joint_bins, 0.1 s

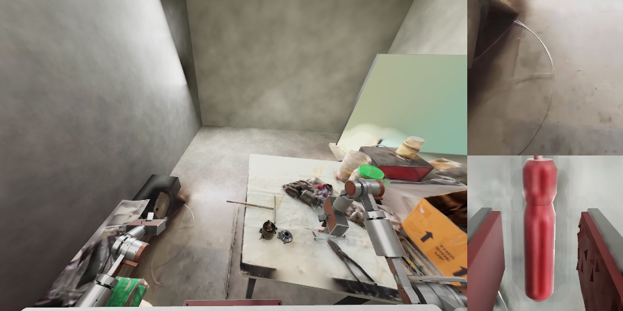R joints 125 -66 -95 -79 24 113 -77, 461 -455 39, 0 0 -100, 98 -22 0, 24. L joints -80 -89 103 -101 16 44 -18, 550 420 -15, 75 1 -66, -1 -100 -3, 84. Torso joints 84. Base. Camera 58 -2 801, 80 0 -61, -1 -100 0

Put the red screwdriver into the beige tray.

127 128 128 130 128 125 128 69 128 128 128 128 128 128 128 255 128 128 128 128
